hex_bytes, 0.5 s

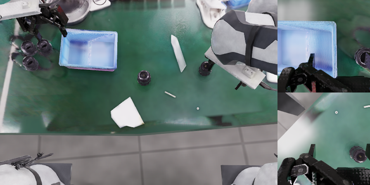R 221 731 302, -13 98 -16, -77 0 63, 88. L -303 764 465, 21 91 -35, -98 22 -1, 88. Camera 863, -3 94 34, 100 3 0

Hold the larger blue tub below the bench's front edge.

8008008008008008000037D07FD8957F28498050B6
